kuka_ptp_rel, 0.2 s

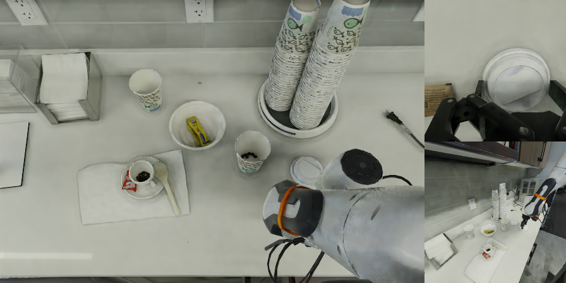R joints 2 19 -7 -143 8 164 -19, 463 -47 12, 0 0 -100, -14 99 0, 88. Camera 204 157 893, 44 7 -89, 14 -99 -1

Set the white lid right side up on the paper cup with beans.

PTP_REL {A1 0.03, A2 0.05, A3 0.01, A4 0.04, A5 0.01, A6 -0.01, A7 0.04}
GRIP(88.6)
